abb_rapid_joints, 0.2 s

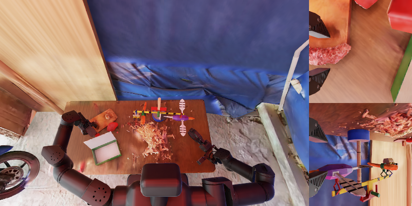R joints -14 -77 69 -99 38 -4 -50, 402 -245 117, 76 65 1, 0 -2 100, 61. L joints -76 66 -90 -57 -31 -47 -55, 447 525 38, 11 9 -99, -67 74 -1, 63. Camera 64 8 1268, 45 1 -90, -1 -100 -1
T_ROB_R: MoveAbsJ [-14.0,-77.3,68.7,-99.5,37.8,-4.1,-49.6], vmax, fine, tool0;
T_ROB_R: g_MoveTo 60.9;
T_ROB_L: MoveAbsJ [-76.3,65.6,-90.1,-57.2,-31.1,-47.4,-54.7], vmax, fine, tool0;
T_ROB_L: g_MoveTo 62.9;

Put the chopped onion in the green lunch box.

T_ROB_R: g_MoveTo 61.9;
T_ROB_L: MoveAbsJ [-75.9,65.4,-90.3,-57.0,-31.3,-47.1,-54.3], vmax, fine, tool0;
T_ROB_L: g_MoveTo 63.8;
